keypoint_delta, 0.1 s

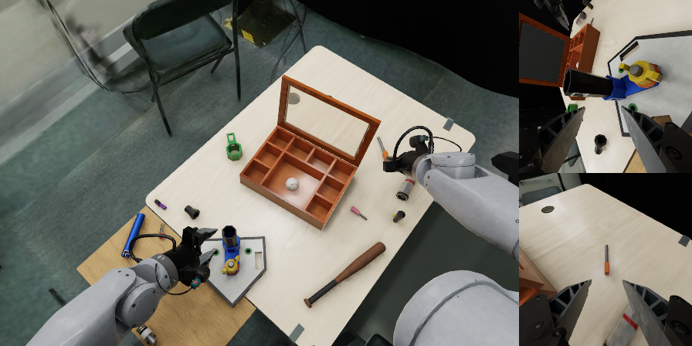R 369 833 489, -6 78 63, 99 0 10, 45. L -114 836 267, 53 58 62, -11 77 -63, 54. Camera 902, 0 88 47, 100 0 0

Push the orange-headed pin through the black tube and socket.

R500506504514500501485500499 L500500500499503497500496503
